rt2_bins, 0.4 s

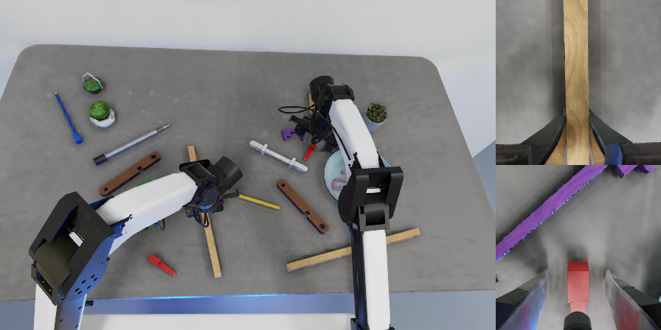R 527 -255 15, 11 -5 -99, -51 -86 -1, 46. L 332 46 17, 24 7 -97, 24 -97 -1, 16. Camera 3 -1 842, 48 -7 -88, -1 -100 8

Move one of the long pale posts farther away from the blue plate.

0 128 128 128 128 128 128 116 128 128 151 128 128 128 255
